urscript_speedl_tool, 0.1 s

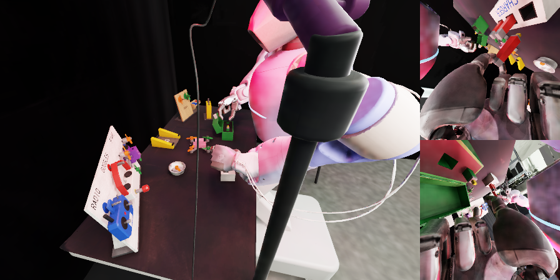R 90 470 923, -11 69 -72, 99 13 -3, 30, tips -52 -69 199, -48 -106 199, -28 -75 101, -8 -76 93, 11 -84 84. L 46 468 609, -1 60 80, -100 2 -3, 14, tips -44 84 192, -44 106 191, -28 79 96, -7 80 91, 13 87 82. Camera 597, 0 55 83, 100 0 0

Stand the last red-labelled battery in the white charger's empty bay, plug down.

speedl(in_tool([0.032, 0.011, 0.010, -0.05, 0.06, 0.00]), a=5) # right
rq_move(169) # right
set_thumb([0.000, 0.000, 0.000]) # right
set_index([0.000, 0.000, 0.000]) # right
set_middle([0.000, 0.000, 0.000]) # right
set_ring([0.000, 0.000, 0.000]) # right
set_little([0.000, 0.000, 0.000]) # right
speedl(in_tool([0.014, -0.019, 0.000, 0.05, 0.02, 0.03]), a=5) # left
rq_move(237) # left
set_thumb([0.000, 0.000, 0.000]) # left
set_index([0.000, 0.000, 0.000]) # left
set_middle([0.000, 0.000, 0.000]) # left
set_ring([0.000, 0.000, 0.000]) # left
set_little([0.000, 0.000, 0.000]) # left
